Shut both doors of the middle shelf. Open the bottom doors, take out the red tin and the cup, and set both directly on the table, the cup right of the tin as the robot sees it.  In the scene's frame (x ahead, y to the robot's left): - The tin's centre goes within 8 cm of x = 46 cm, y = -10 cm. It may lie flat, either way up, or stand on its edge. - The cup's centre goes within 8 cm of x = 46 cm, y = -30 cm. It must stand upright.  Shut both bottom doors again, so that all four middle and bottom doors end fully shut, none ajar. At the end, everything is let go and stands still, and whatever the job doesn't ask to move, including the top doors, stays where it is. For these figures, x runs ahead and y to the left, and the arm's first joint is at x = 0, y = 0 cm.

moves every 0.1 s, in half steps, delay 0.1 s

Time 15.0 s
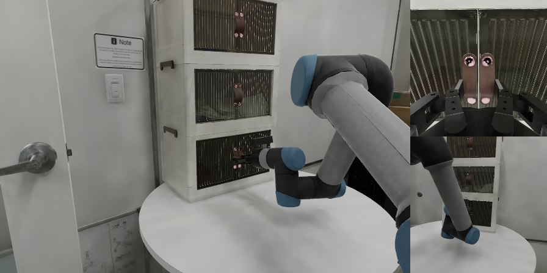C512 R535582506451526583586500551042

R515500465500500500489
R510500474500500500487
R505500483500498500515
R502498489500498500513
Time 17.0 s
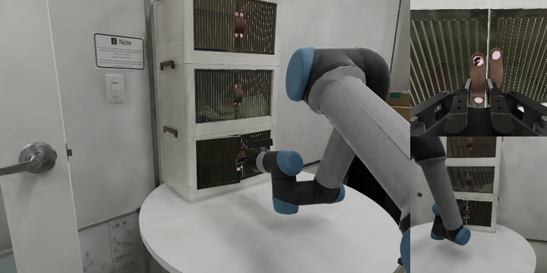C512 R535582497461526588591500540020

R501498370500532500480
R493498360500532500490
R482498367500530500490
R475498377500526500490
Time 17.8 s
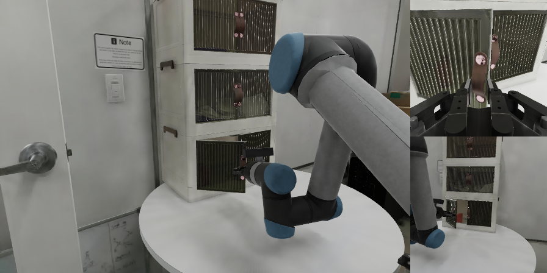C512 R535582472482526595598500519021

R487498494500488500540
R480498504500476500540
R473498516500456500540
R468496525500440500540
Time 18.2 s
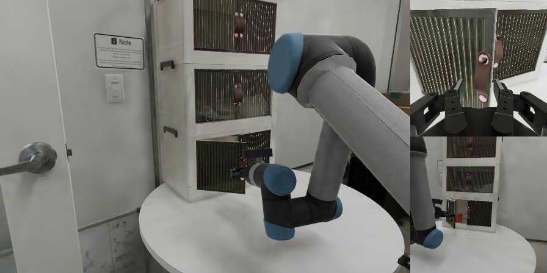C512 R533582471479526594598500522051

R465496530500430500527
R464496532500424500524
R467496522500432500516
R471498512500442500500
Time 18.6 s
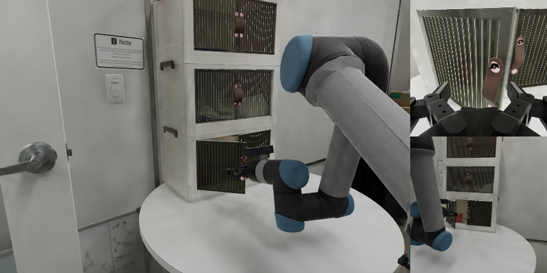C512 R528582475451527583586500551084

R472498478500460500500
R471500445500474500500
R462500413500488500500
R454498389501496499500
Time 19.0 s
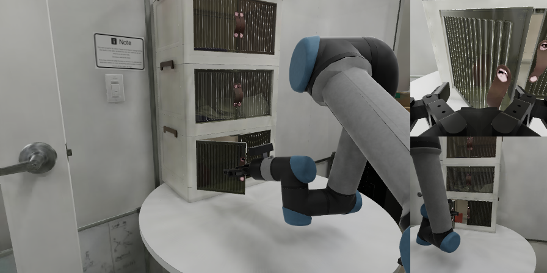C512 R524582472438527574577501564084

R433496374503506500500
R414494365503512500500
R396492370503518500500
R382492377501520501500
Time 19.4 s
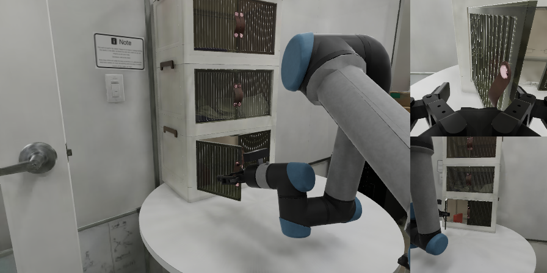C512 R515583457440527576579500562084

R389490399501520501500
R400490417501518501500
R430490443501512501500
R454490465501508501500
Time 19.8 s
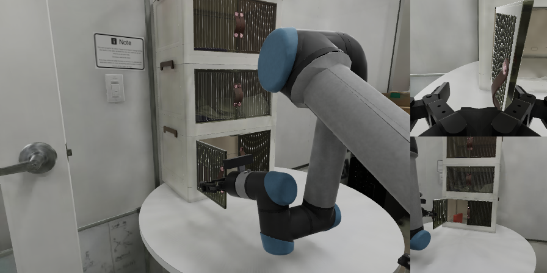C512 R502583446447527580583500555084

R475492480
R487492491
R496494496
R499494499
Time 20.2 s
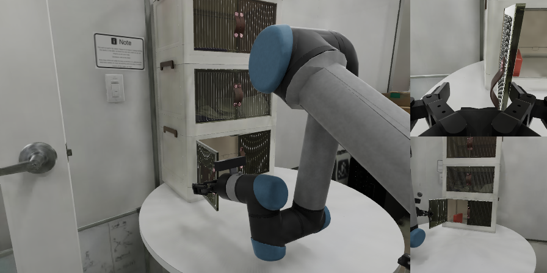C512 R499582444448527581584500554084

R500494500
R500494500
R500496500
hold
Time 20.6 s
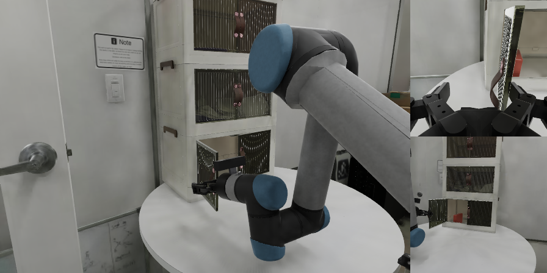C512 R499582443448526581584500554084

hold
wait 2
R525498484499502499500
R546496469499504499500
R573496469497508497500
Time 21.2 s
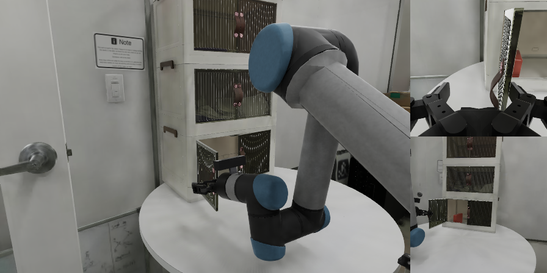C512 R500582443448526581584500554084

R595494472497512497500
R616496504497518497500
R632496534497524497500
R648498575497534497500
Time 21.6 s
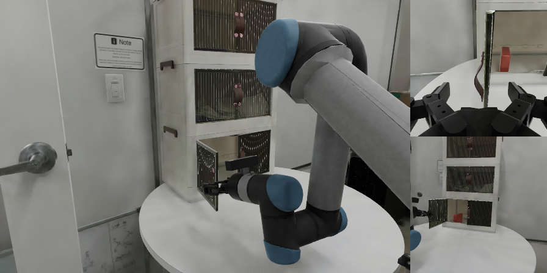C512 R512581440453528584587500549084

R661500605497540497500
R652502642499546499500
R638504670500552500500
R605504695501554501500
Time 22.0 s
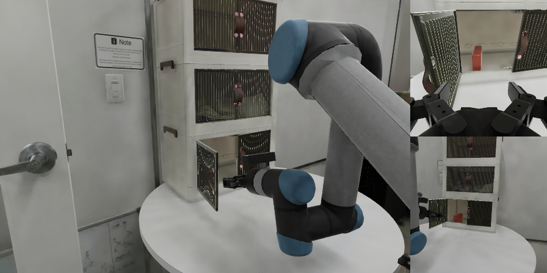C512 R527581451466529589593500536084

R577506712501556501500
R553510721503558500500
R537512727503558500500
R529512721503552500500
